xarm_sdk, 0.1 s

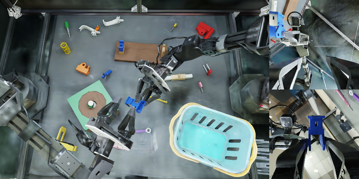R -56 -8 156, -76 63 -16, -24 -50 -83, 28. L -95 32 271, 93 -34 -11, 29 55 78, 52. Camera -248 -5 862, 32 2 -95, 2 -100 -2
right.set_servo_cartesian([-55.9, -7.6, 156.0, -101.0, 31.8, 44.3])
right.set_gripper_position(388)
left.set_servo_cartesian([-94.9, 32.3, 271.5, 98.0, 38.0, 74.8])
left.set_gripper_position(717)

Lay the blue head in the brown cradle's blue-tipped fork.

right.set_servo_cartesian([-55.7, -7.3, 156.2, -100.9, 31.8, 44.2])
right.set_gripper_position(0)
left.set_servo_cartesian([-128.7, 31.2, 256.2, 93.0, 35.1, 67.1])
left.set_gripper_position(704)
